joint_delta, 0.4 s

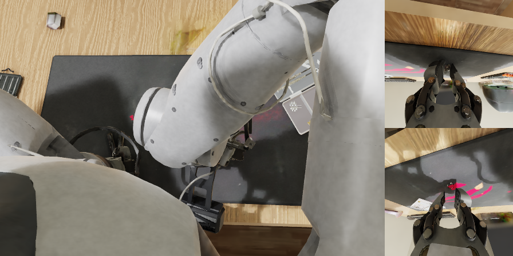R joints 26 -84 -54 -119 -59 -31 37, 284 -89 35, 20 -5 -98, 25 97 0, 22. L joints -6 -80 46 -121 69 -37 -65, 264 89 17, 42 5 -91, -12 99 0, 11. Camera 5 -201 849, 36 18 -92, 7 -98 -17

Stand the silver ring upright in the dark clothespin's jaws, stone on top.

R494497498501496506500501 L500500500500500500500495
